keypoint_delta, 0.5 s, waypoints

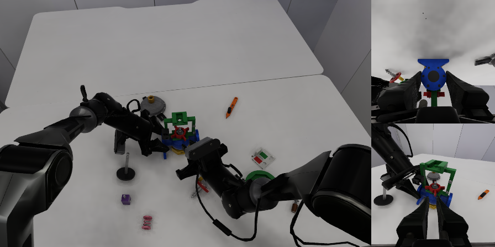R 8 604 377, -49 32 81, 85 -3 53, 14. L -66 643 422, 64 76 8, -12 0 99, 52. Camera 688, 0 80 60, 100 0 0

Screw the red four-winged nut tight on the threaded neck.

R506496507502498501494499497 L500500500505500459495500540
